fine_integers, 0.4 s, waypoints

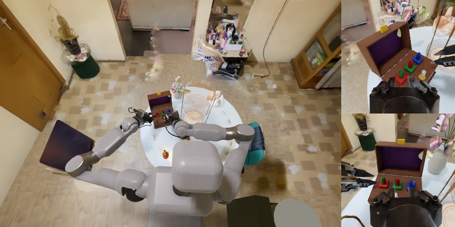R 525 91 178, 66 34 -67, 46 -89 0, 32. L 535 195 151, 63 -39 -67, -52 -85 0, 31. Camera -93 43 1331, 48 2 -88, 5 -100 0
52474,9128,17754,-26330,-6406,-11657,3235,53494,19490,15131,25857,-7325,11431,3056

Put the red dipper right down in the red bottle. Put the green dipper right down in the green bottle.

54629,11143,14902,-26258,-6228,-11819,3175,53409,19553,14927,25910,-7349,11407,3158
